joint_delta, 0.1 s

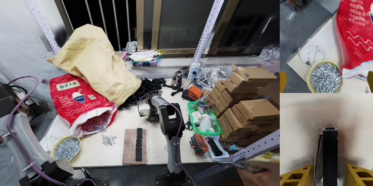R joints 11 125 92 -58 1 -71, 398 -157 19, -1 -3 -100, 99 -14 -1, 34. L joints 42 81 106 -78 0 0, 236 443 354, 46 41 -79, 67 -74 0, 93. Camera -91 -50 827, 69 -1 -72, -3 -100 -1

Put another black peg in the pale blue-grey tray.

R500500500501500500499
